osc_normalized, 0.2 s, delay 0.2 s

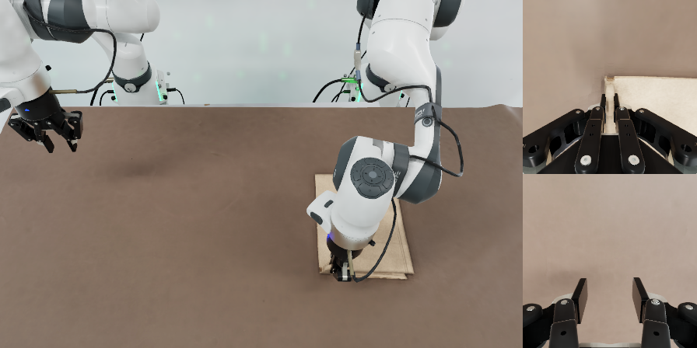R 466 -444 204, 0 1 -100, 4 -100 -1, 46. L 677 153 25, 0 0 -100, -100 3 0, 12. Camera 1050 -41 877, -60 3 -80, 3 100 2

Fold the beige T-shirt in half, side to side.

[0.000, 0.000, 0.000, 0.000, 0.000, 0.000, -0.05, -0.047, 0.003, 0.184, -0.001, -0.003, 0.000, 0.99]
